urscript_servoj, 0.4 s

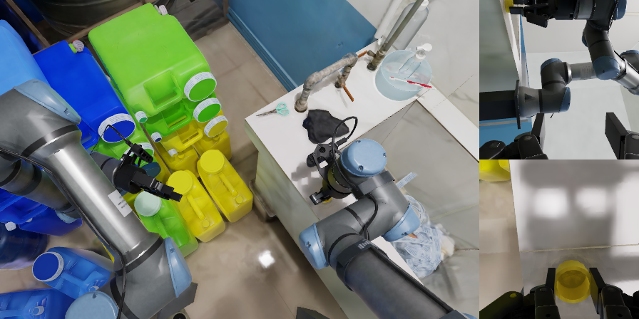R joints -51 -97 -132 -41 90 -5, 402 -155 24, 0 0 -100, 67 -74 0, 32. L joints -41 -155 -118 -278 -60 -85, 305 250 96, -17 -97 17, 2 17 98, 55. Camera 154 27 877, 34 9 -94, 20 -98 -2
servoj([-0.8961, -1.6906, -2.3050, -0.7124, 1.5744, -0.0795]) # right
rq_move(163) # right
servoj([-0.7146, -2.7064, -2.0641, -4.8560, -1.0388, -1.4789]) # left
rq_move(96) # left

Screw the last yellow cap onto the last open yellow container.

servoj([-0.8939, -1.6604, -2.2924, -0.7593, 1.5711, -0.0772]) # right
rq_move(255) # right
rq_move(94) # left
